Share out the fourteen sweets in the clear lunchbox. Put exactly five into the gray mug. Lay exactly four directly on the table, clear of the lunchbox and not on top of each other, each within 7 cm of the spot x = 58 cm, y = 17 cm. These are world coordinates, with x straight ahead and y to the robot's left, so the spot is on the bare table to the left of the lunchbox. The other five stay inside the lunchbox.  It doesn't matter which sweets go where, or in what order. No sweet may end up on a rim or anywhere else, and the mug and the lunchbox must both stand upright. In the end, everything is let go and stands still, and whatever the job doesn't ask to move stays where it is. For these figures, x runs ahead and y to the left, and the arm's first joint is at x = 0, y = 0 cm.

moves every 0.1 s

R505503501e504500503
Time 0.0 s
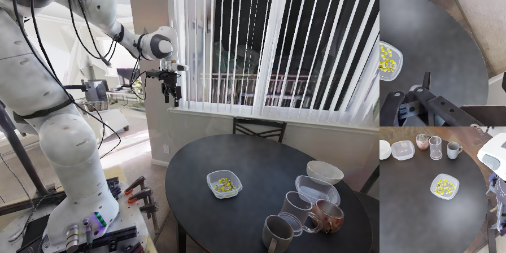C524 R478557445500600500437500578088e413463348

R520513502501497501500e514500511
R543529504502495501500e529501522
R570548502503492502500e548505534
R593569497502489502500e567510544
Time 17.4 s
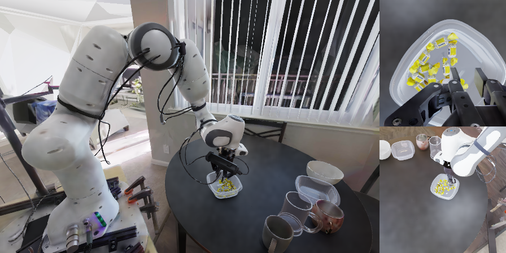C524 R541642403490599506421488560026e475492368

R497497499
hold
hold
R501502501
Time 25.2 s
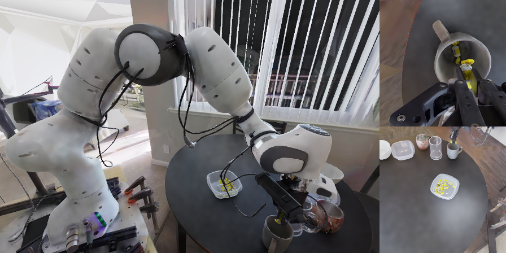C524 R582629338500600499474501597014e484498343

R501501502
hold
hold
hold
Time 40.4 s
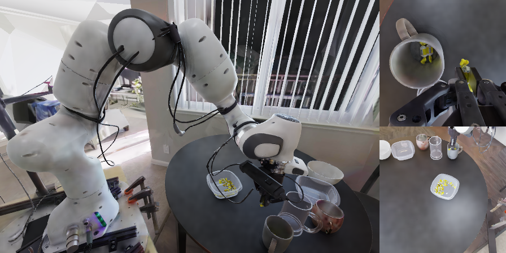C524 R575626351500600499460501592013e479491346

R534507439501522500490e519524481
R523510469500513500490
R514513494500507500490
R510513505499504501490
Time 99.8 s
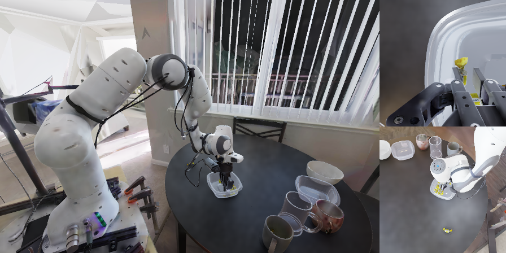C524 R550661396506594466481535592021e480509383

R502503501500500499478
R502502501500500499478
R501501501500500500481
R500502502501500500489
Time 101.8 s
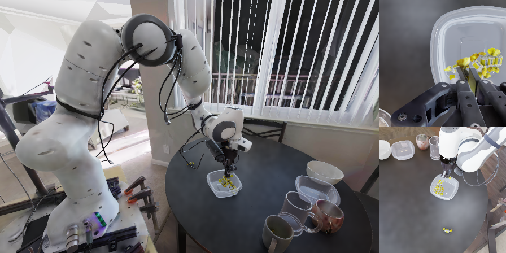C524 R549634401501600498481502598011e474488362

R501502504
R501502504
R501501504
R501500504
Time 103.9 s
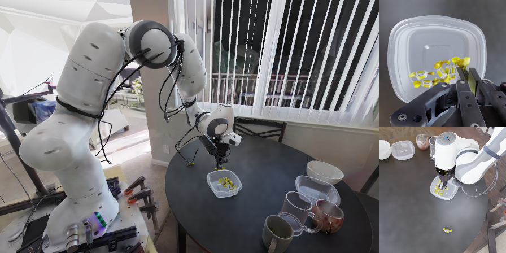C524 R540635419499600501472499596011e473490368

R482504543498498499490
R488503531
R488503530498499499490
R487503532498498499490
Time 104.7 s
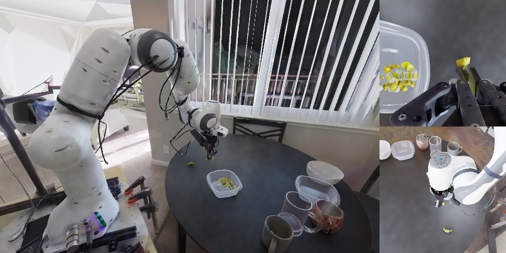C524 R530636441499600503466497594011e471493377

R484504536496498499490
R487503528496499499490
R487503530496498499490
R486503531496498499490
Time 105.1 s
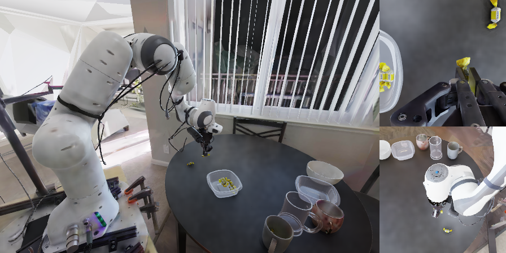C524 R525637452499600502462497593011e470495382

R485503536496498499490
R488503528497499499490
R488508529497498499490
R488512530496498499490
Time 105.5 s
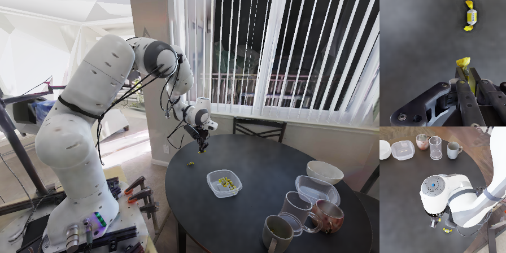C524 R520638462499600503459497591011e469498387

R489514530496498499490
R492526526496499499490
R495537521496500499490
R500533511496501499490
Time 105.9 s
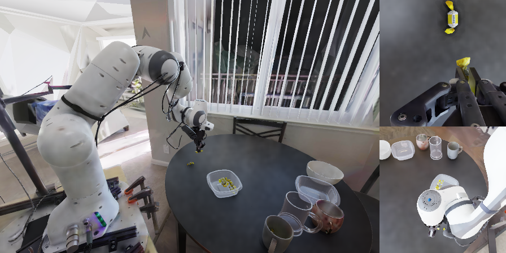C524 R515644471498600502457497590010e469504392

R505535505496502498490
R508535503497502497490
R508532501497501497490
R507530501498501496490
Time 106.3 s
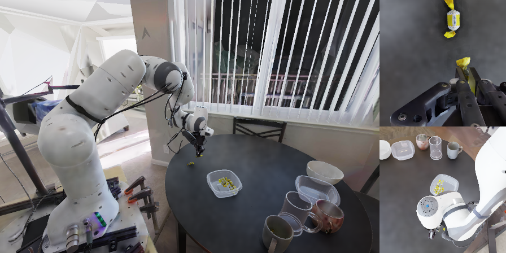C524 R515654471496600501457498590010e472511395

R505524501498501496490
R504519500498501496490
R504511500498501496490
R505505500498501496490
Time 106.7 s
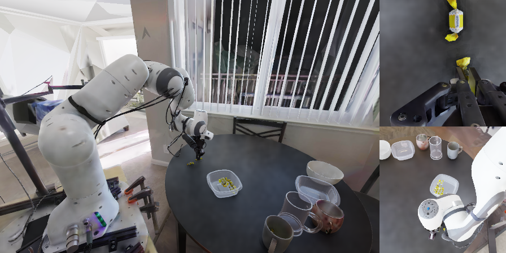C524 R515659471496600501457498590010e473515397

R505502500498501496514
R505501500498501496513
R504501499498501496513
R504501499498501496506
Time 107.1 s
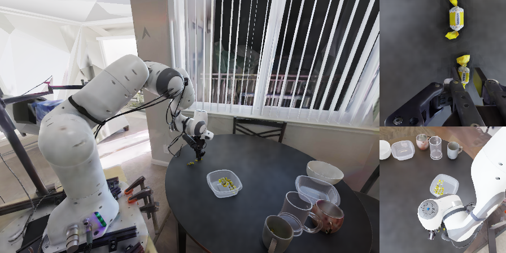C524 R516659471498600500458499591024e473515397

R498498494498501497500
R492494488
R491479487
R491464486
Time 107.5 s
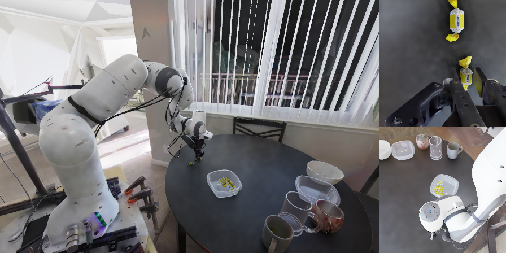C524 R515659471500600500458500591024e471514397

R494451488
R494443489
R492442487
R489443485
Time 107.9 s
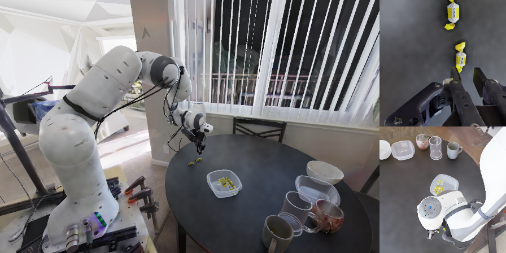C524 R517646472503600501458500591024e468506395

R488459485498500503500
R487473485498501504500
R488488487499501504500
R490497491499500504500
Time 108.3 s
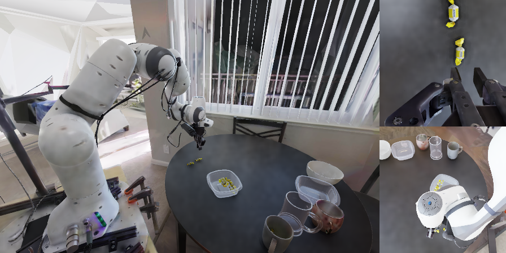C524 R517639471503600500458501591024e466500392

R493501494499500504500
R495501497499500504500
R497503499499500504500
R497503499499500504500
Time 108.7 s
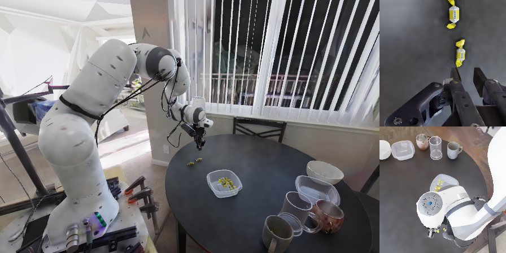C524 R517639471503600500458501591024e467501392

R497502499499500503500
R496501499499500503500
R496500499499500503500
R496499499499500503500
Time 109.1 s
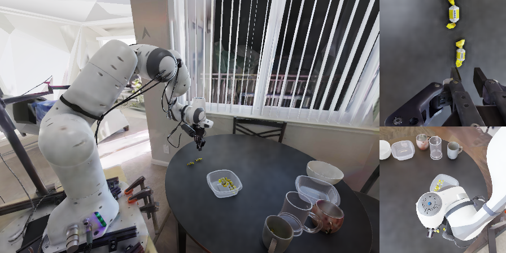C524 R517640471503600500458501591024e467501392

R496499499499500503500
R496499499500500503500
R497499499
hold
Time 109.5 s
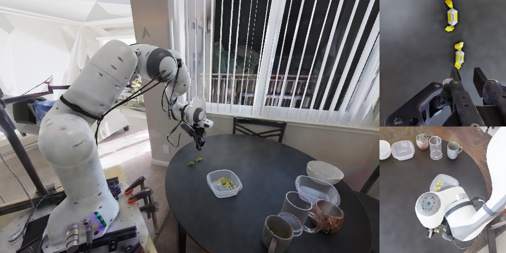C524 R516639471501600499459501591024e467501392

hold
hold
hold
hold
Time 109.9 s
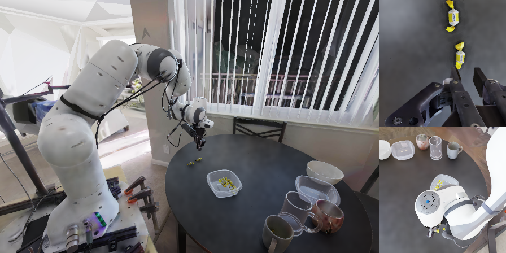C524 R516639470500600500458500591024e468501392

R501501498e500500500
R508501491500500501500e503500497
R518502481501499503500e507500492
R529503468501499504500e511500487
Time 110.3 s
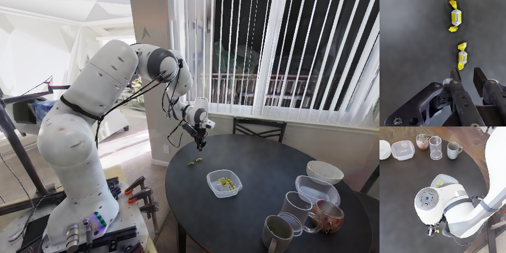C524 R518640468497600500458499591024e469501390

R540504456502498505500e515500482
R546505446504498505500e517500478
R549505440505498505500e518500475
R549505435506498505500e517499473
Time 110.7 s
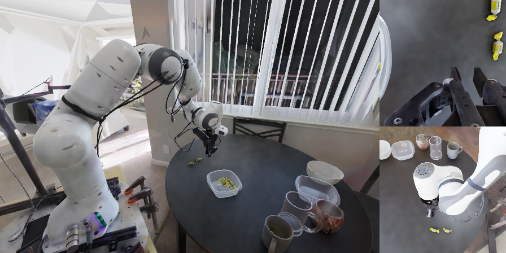C524 R532641452491599505457491590024e474502383

R547505431507497504500e516499472
R543504430508497503500e515498471
R539504431508497501500e513497472
R534503434508498500500e511497473
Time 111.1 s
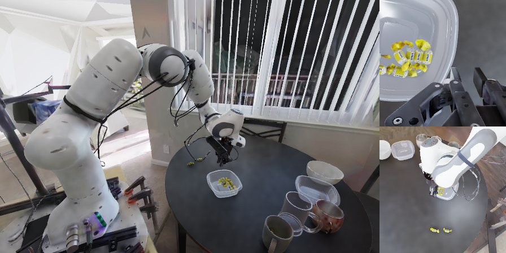C524 R547642431486598514455481587024e480502374

R529502440507498499500e508497476
R523502448506499498500e506497480
R516501459505499498500e503497485
R509500472503499498500e501497491
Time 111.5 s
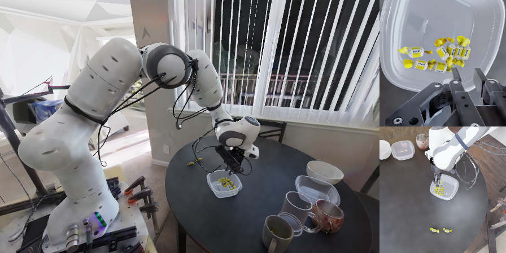C524 R555643416487597522454474585024e483502367

R503500484e499497497
R500499492
R498499496
R498499496
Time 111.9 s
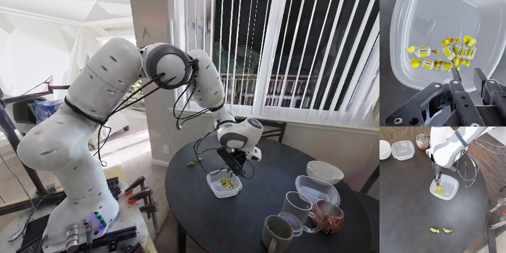C524 R556643414487596524453473584024e483502366

R498499496
R498499496
R499499495
R500498495
R501498496
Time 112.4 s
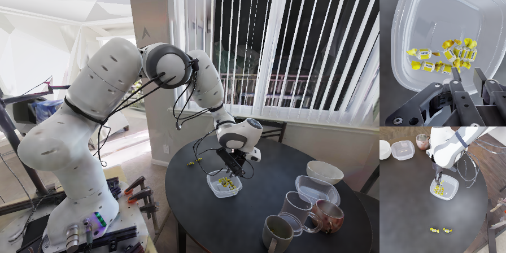C524 R556644414487596523453474584024e483502367

R501497498
R500497499
R500497500
hold
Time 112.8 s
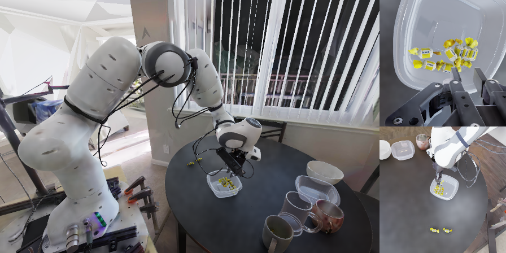C524 R556643413488597522453475585024e483501367

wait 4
R501502500500499500500e501501500
R501502497499496498500e500501500
R502504494499490495500e500499500
R503505490498482491500e499498501
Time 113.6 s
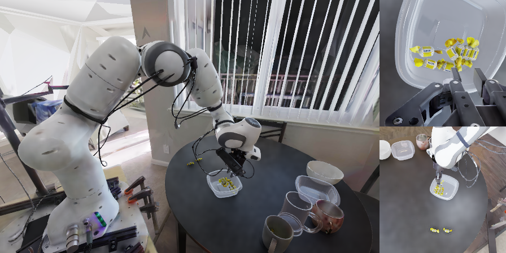C524 R556643413490597522449476583024e482501367

R504506487497475487500e497496501
R503505485496469485500e496495500
R502503484495464483500e495493500
R502500484494460482500e494491500
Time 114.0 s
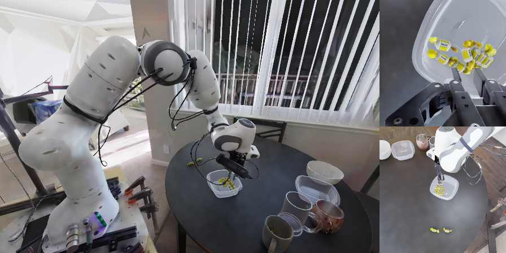C524 R558646409500598517424488564024e482500367

R501498484493457481500e493490500
R500496486492455481500e492489500
R498494489492454481500e492489499
R497492492491453481500e492489499
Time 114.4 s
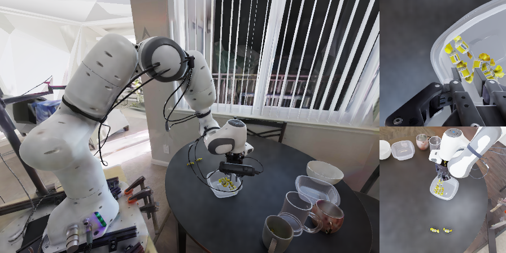C524 R560645406512598514405507531024e480498367

R495491494491454482500e492489499
R494490497491456483500e492489499
R493489499492459485500e493490499
R493489500492463487500e493491499
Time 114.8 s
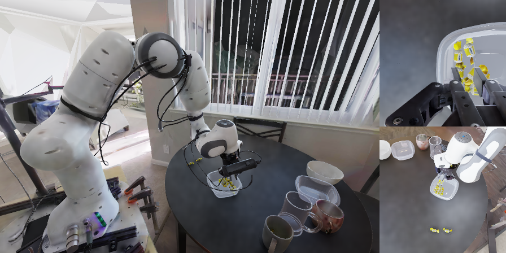C524 R559643405525596514405527483024e479496368

R493490501493469489500e494492498
R495491502494475491500e495493498
R496493502496482494500e497495498
R498495501497488496500e498497499
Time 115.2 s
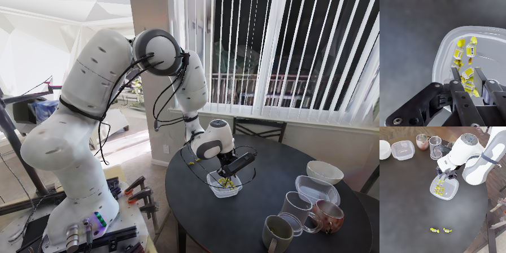C524 R557641405530594516414534461024e477495367

R499497501498493498500
R500498501499495499500
R500498501499496500500
R501498501499497500500
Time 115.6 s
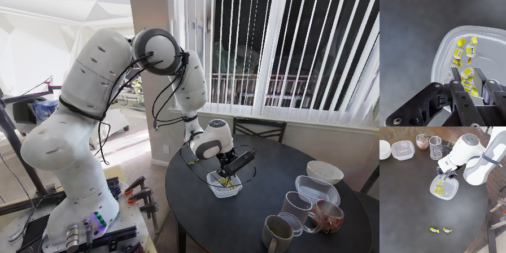C524 R557641405531594516416535458024e477494368

R501498501
hold
hold
hold
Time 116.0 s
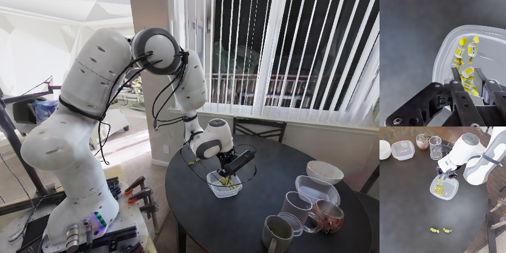C524 R557640406531594516417535456024e477494367

hold
hold
R501516499
R503531499
R505537499
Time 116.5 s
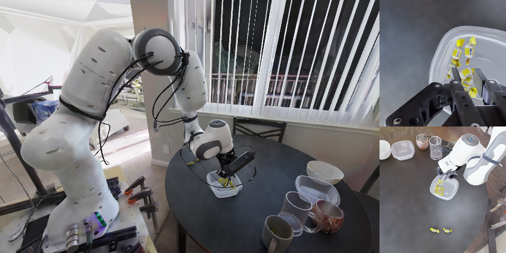C524 R556643405530594515417533456024e478495368

R507543499
R510544500
R511536502501500497500
R510529503502500497500
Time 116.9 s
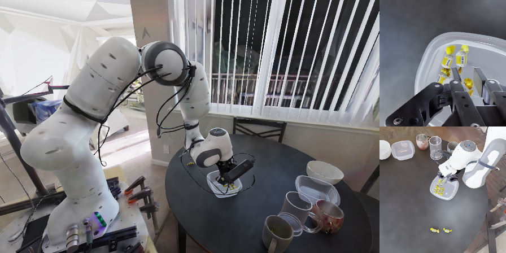C524 R555652403528595514416532456024e482501369

R510519504502500497500
R509512504502500497500
R509508505502500497500
R508507505502500497500
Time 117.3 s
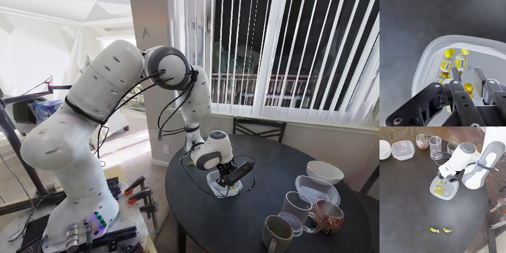C524 R556654403528595515416532456024e483504369

R507507505502500497500
R507507504
R506512504
R504514503
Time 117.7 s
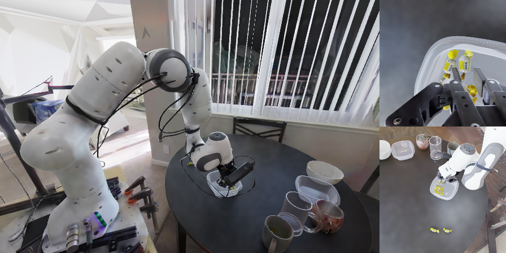C524 R557656404530594515417534456024e484506369

R503515503
R502515503
R502511503
R502509502
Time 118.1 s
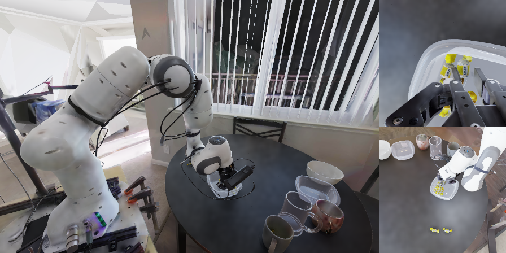C524 R558660404531594516417534456024e486509370

R501505502
R501503502
R500501502500500500476
R500501502500500500476
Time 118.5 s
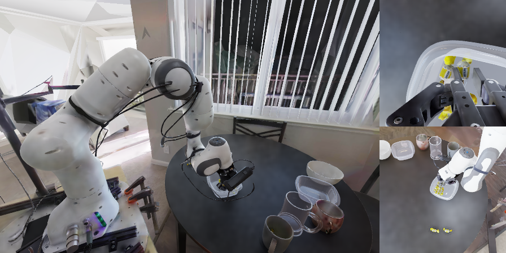C524 R558661404531594516417535456018e487510370

R500500502500500500478
R499501501500500500486
R492496498500500501486
R485492495500500500486
R480478492
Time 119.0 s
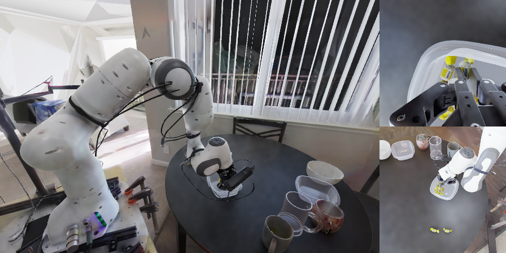C524 R557661404531594516417535456013e486510370

R475464490
R476452490497500507490
R479443491494500513490
R482439492491500519490
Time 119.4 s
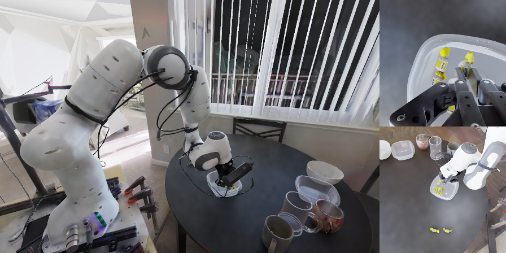C524 R554653402526596513416529455013e482502369

R485437493490501521490
R486438494489501521490
R488442496489501521490
R490460497491502515490
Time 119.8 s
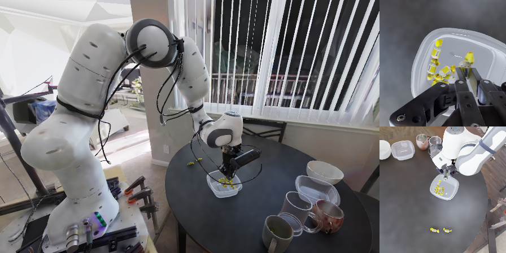C524 R552636401506600504413507452013e474490366

R492476498494502509490
R494493498496503504490
R496501498497503503490
R498504500498503502490
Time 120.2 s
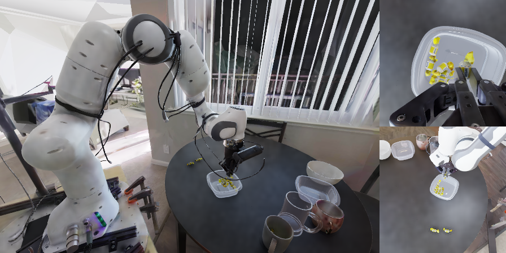C524 R552633401502600502413503452013e472489366

R501504501498503502490
R503505502498503502490
R503503502498502502490
R501502501498502502490
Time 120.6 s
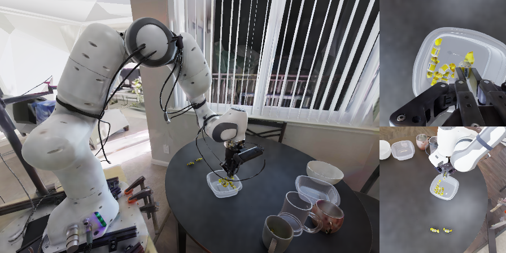C524 R553635402502600502412503452013e473490367

R499500501498502502490
R498498500498502502490
R497498500498502502490
R497497500498502502490
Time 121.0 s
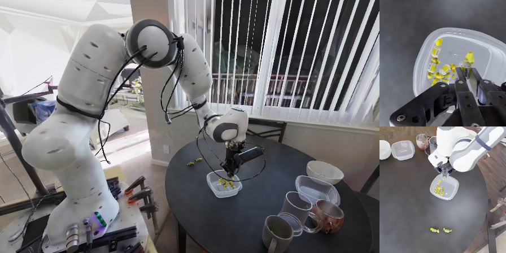C524 R554635402501600502412502452013e474490367

R497498500498502501490
R498498500
R498499500
hold
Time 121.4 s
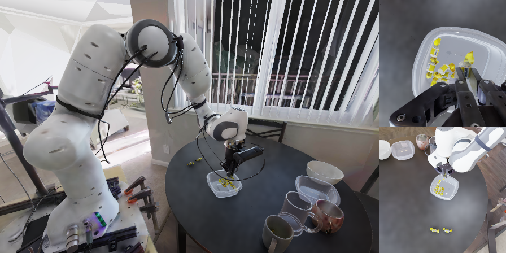C524 R553635402501600500412500453013e473490368

hold
R500498499
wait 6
R491499510500507500490
R483500519500514500490
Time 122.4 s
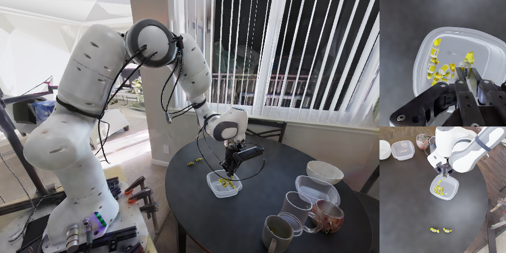C524 R553635403501600500410500457013e473490369

R474502530500520500490
R467503536501524500490
R474502526501518500490
R474501525501519500490
